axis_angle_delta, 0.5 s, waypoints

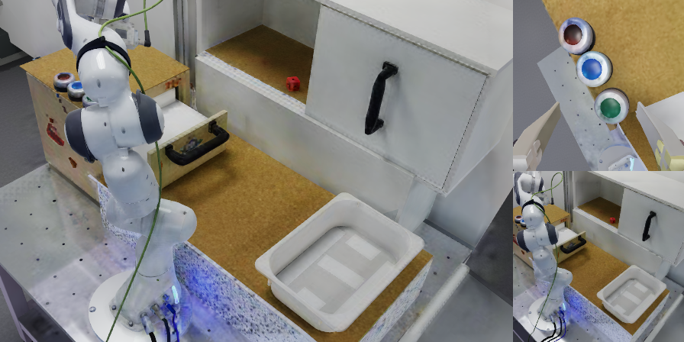R 178 466 382, -11 31 -94, 85 -45 -25, 80. Camera -621 -871 1247, 58 48 -66, 67 -74 5

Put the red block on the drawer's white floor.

position: 7.2 -2.4 -1.9; rotation: -0.18 -0.19 -0.97 14.8
